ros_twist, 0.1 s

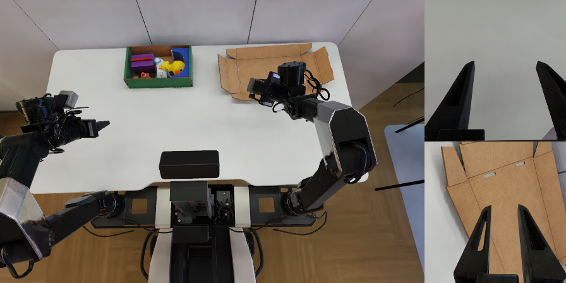R 392 -201 101, 64 43 -64, 77 -29 57, 27. L 238 316 149, 57 -26 -78, -14 -96 22, 62. Camera -48 -36 820, 31 0 -95, -1 -100 0

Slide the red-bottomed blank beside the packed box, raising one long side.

right_twist: {linear: {x: -0.024, y: -0.090, z: -0.016}, angular: {x: -0.19, y: -0.27, z: 0.29}}
right_gripper: {position: 0.026}
left_twist: {linear: {x: -0.093, y: 0.005, z: 0.029}, angular: {x: -0.12, y: 0.18, z: 0.25}}
left_gripper: {position: 0.062}
